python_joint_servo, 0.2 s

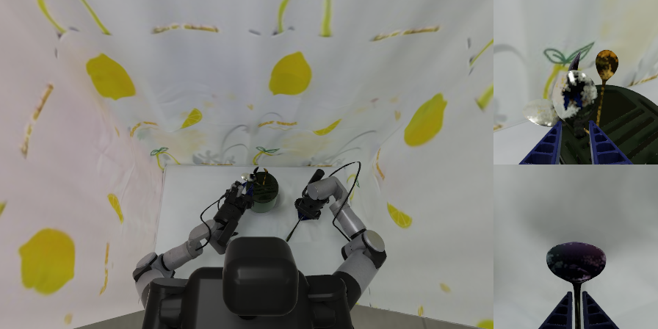R joints -43 -50 37 -78 -73 88 -30, 335 -265 46, -15 13 -98, -58 -82 -2, 11. L joints -23 30 -44 -128 -12 56 39, 437 -13 243, 84 -44 -31, -43 -89 10, 26. Camera 54 6 1299, 41 -1 -91, -1 -100 1
right.servo_j([-0.746, -0.872, 0.651, -1.356, -1.272, 1.542, -0.531])
right.gripper.move(0.011)
left.servo_j([-0.403, 0.532, -0.772, -2.235, -0.217, 0.978, 0.689])
left.gripper.move(0.026)

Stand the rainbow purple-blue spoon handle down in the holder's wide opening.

right.servo_j([-0.744, -0.922, 0.604, -1.450, -1.323, 1.559, -0.536])
right.gripper.move(0.000)
left.servo_j([-0.449, 0.513, -0.743, -2.285, -0.176, 1.138, 0.705])
